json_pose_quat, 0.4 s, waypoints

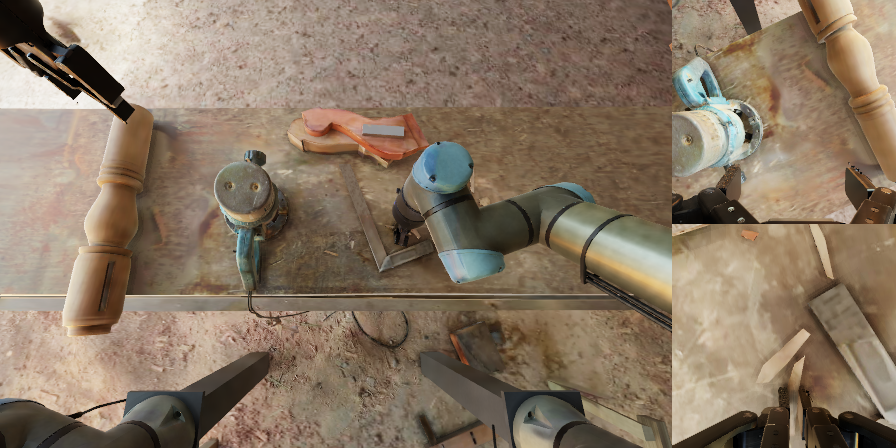R 443 -118 14, 0 0 -100, -97 23 0, 10. L 529 363 348, -1 0 -100, 42 91 0, 84. Camera 258 32 669, 28 0 -96, 0 -100 0
{"right": {"position": [0.443, -0.118, 0.014], "rotation": [0.001, 0.620, -0.785, -0.002], "gripper": 0.010}, "left": {"position": [0.529, 0.363, 0.348], "rotation": [0.004, -0.215, -0.977, 0.000], "gripper": 0.084}}

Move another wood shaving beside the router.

{"right": {"position": [0.443, -0.118, 0.044], "rotation": [0.001, 0.621, -0.784, -0.002], "gripper": 0.000}}
